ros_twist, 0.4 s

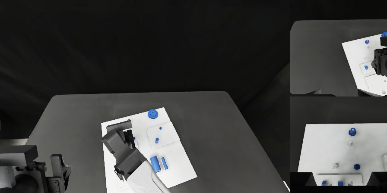R 448 66 54, 64 15 -75, 22 -97 0, 31. L 341 243 228, 76 -2 -65, -3 -100 0, 74. Camera 269 -7 642, 63 -4 -77, -6 -100 1

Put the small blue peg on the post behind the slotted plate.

right_twist: {linear: {x: 0.003, y: -0.003, z: -0.001}, angular: {x: -0.01, y: 0.01, z: 0.00}}
right_gripper: {position: 0.031}
left_twist: {linear: {x: 0.000, y: 0.000, z: 0.000}, angular: {x: 0.00, y: 0.00, z: 0.00}}
left_gripper: {position: 0.074}
